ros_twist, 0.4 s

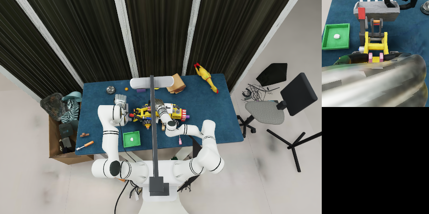R 446 57 156, -1 72 -70, 100 1 0, 24, tips -6 92 120, -20 114 148, -18 82 83, -33 77 73, -53 77 67. L 514 254 98, 2 1 -100, 100 2 2, 4, tips -6 99 127, 14 104 154, 19 77 104, 39 77 99, 54 76 80. Camera -154 7 1356, 45 -3 -89, -6 -100 0

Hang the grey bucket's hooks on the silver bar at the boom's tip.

right_twist: {linear: {x: 0.000, y: 0.000, z: 0.000}, angular: {x: 0.00, y: 0.00, z: 0.00}}
right_gripper: {position: 0.000}
right_thumb: {thumb_x: 0.000, thumb_y: 0.000, thumb_z: 0.000}
right_index: {index_x: 0.000, index_y: 0.000, index_z: 0.000}
right_middle: {middle_x: 0.000, middle_y: 0.000, middle_z: 0.000}
right_ring: {ring_x: 0.000, ring_y: 0.000, ring_z: 0.000}
right_little: {little_x: 0.000, little_y: 0.000, little_z: 0.000}
left_twist: {linear: {x: 0.003, y: -0.032, z: -0.003}, angular: {x: 0.00, y: 0.01, z: -0.02}}
left_gripper: {position: 0.000}
left_thumb: {thumb_x: 0.000, thumb_y: 0.000, thumb_z: 0.000}
left_index: {index_x: 0.000, index_y: 0.000, index_z: 0.000}
left_middle: {middle_x: 0.000, middle_y: 0.000, middle_z: 0.000}
left_ring: {ring_x: 0.000, ring_y: 0.000, ring_z: 0.000}
left_little: {little_x: 0.000, little_y: 0.000, little_z: 0.000}
